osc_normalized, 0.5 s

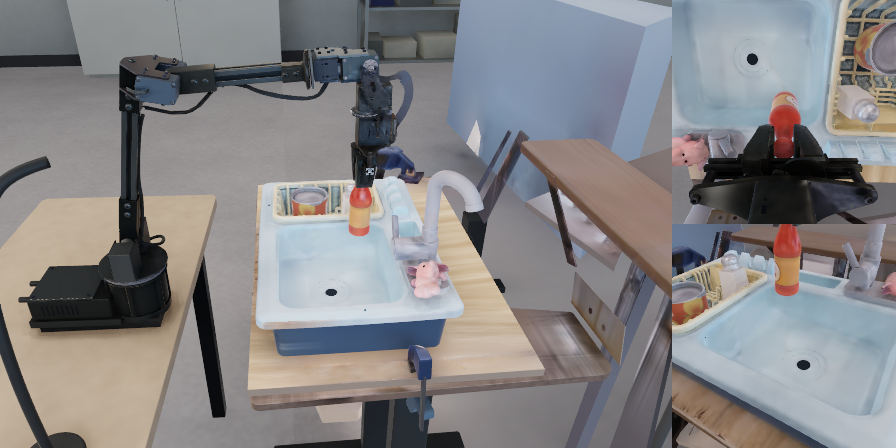R 346 9 194, -1 0 -100, -5 100 0, 16. Camera 256 -690 530, 6 86 -51, 100 -7 0

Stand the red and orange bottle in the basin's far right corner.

[0.002, -0.314, -0.164, 0.000, 0.006, -0.016, 1.00]
